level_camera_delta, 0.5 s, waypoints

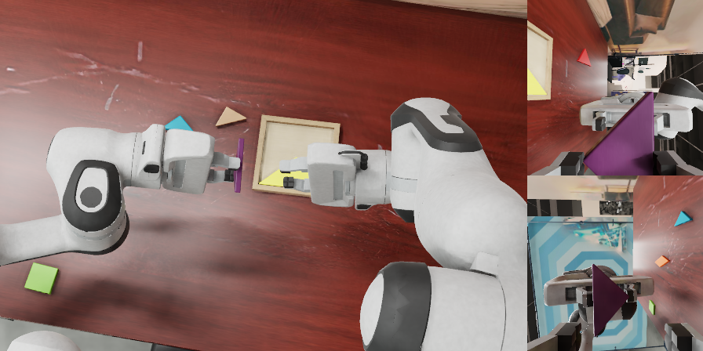R 40 1021 361, -99 11 6, 11 99 -2, 60. L -54 1016 368, 99 16 -6, 16 -99 -1, 47. Camera 1226, 0 94 33, 100 0 0

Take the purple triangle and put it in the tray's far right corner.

R483494482504515512501 L512501486497516481494
